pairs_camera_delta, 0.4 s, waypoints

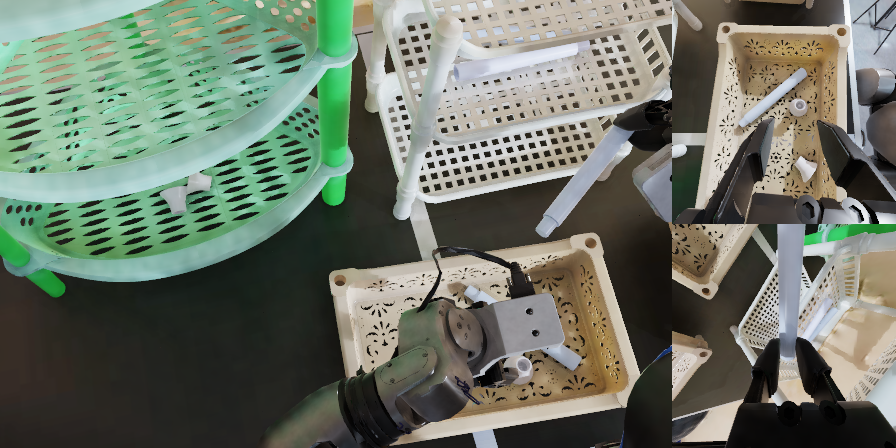R 275 -90 692, -46 -8 89, -65 -65 -39, 16. L 176 132 773, 56 20 80, 18 92 -36, 45. Camera 848, 1 -39 -92

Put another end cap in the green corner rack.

R: position x=+0 y=-3 z=-1 rotation rx=+0.5 ry=-0.3 rz=+0.3 grip=-16 | L: position x=+14 y=+9 z=+3 rotation rx=-1.0 ry=+1.8 rz=+1.2 grip=+1
